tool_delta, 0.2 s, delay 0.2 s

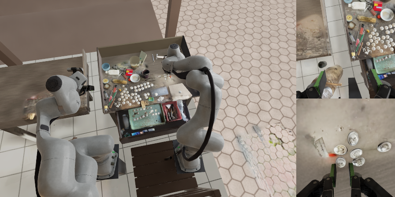R 191 1226 915, -1 100 0, -99 -1 17, 29. L -401 854 513, -3 89 46, 100 0 7, 88. Camera 1238, 0 88 47, 100 0 0

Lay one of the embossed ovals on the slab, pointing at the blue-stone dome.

R508497495501500500499
